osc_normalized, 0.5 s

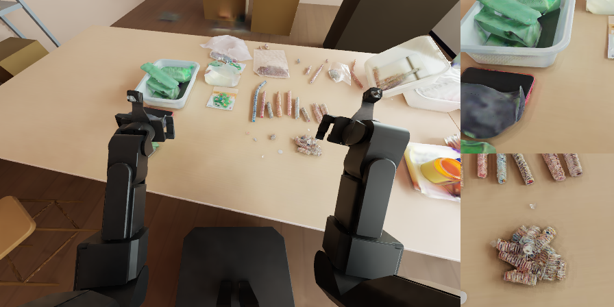R 506 -302 200, 67 -22 -71, -31 -95 0, 99. L 561 265 196, 91 8 -41, 4 -99 -12, 99. Base. Camera 218 25 562, 50 0 -86, -1 -100 0

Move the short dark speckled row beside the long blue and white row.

[0.000, 0.000, 0.000, 0.000, 0.000, 0.000, -0.98, 0.000, 0.000, 0.000, 0.000, 0.000, 0.000, -0.98, 0.154, -0.037, 0.043]
